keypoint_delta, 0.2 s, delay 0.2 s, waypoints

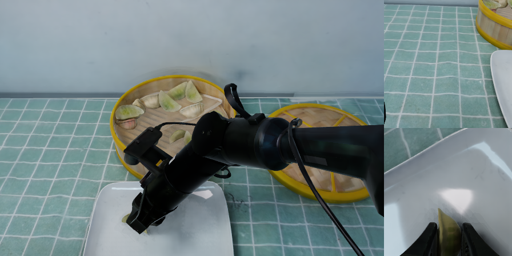R -99 482 264, -60 80 -7, 35 34 87, 17. L -260 380 133, 1 40 92, 100 -1 -1, 99. Camera 516, -1 72 70, 100 2 0

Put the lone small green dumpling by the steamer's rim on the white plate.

R497504502490492485504505517
